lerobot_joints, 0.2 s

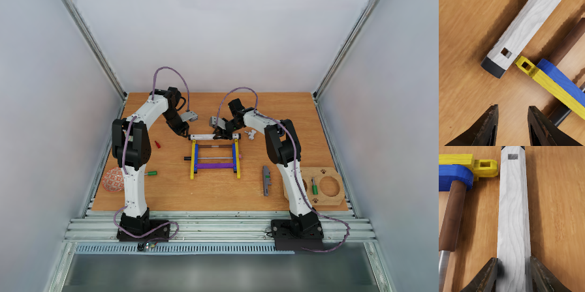R joints 25 142 109 -35 -42 -58, 446 25 25, -3 73 -68, 100 2 -1, 26. L joints -12 128 109 -71 15 37, 418 171 80, -5 -26 -97, -75 -63 21, 26. Camera -107 4 858, 51 0 -86, 0 -100 0
{"right_j1.pos": 25.0, "right_j2.pos": 142.0, "right_j3.pos": 109.3, "right_j4.pos": -34.9, "right_j5.pos": -42.2, "right_j6.pos": -58.1, "right_grip.pos": 28, "left_j1.pos": -11.7, "left_j2.pos": 128.0, "left_j3.pos": 109.0, "left_j4.pos": -70.7, "left_j5.pos": 15.2, "left_j6.pos": 36.9, "left_grip.pos": 28}

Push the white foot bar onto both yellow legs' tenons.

{"right_j1.pos": 25.3, "right_j2.pos": 141.4, "right_j3.pos": 109.2, "right_j4.pos": -36.2, "right_j5.pos": -40.3, "right_j6.pos": -58.8, "right_grip.pos": 0, "left_j1.pos": -11.7, "left_j2.pos": 128.0, "left_j3.pos": 109.0, "left_j4.pos": -70.7, "left_j5.pos": 15.2, "left_j6.pos": 36.9, "left_grip.pos": 28}
